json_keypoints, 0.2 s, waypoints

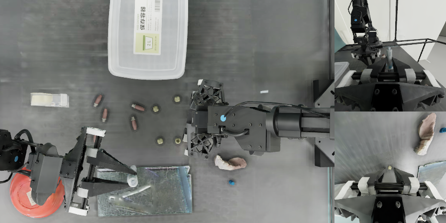R 8 -118 18, 0 3 -100, -98 20 1, 23. L -97 23 136, -22 -98 -1, -98 22 -1, 15. Camera 16 12 859, 1 -8 -100, 0 -100 8
{"right": {"points": [8.8, -121.1, 137.9, 29.7, -122.3, 17.7, -12.9, -113.6, 18.1]}, "left": {"points": [-71.1, 140.5, 136.8, -114.0, 27.1, 135.5, -80.0, 19.6, 135.7]}}

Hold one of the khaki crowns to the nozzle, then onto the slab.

{"right": {"points": [8.2, -122.4, 135.9, 29.1, -124.8, 15.8, -13.6, -116.2, 16.1]}, "left": {"points": [-71.2, 140.4, 136.8, -106.8, 25.3, 135.7, -87.2, 21.0, 135.8]}}
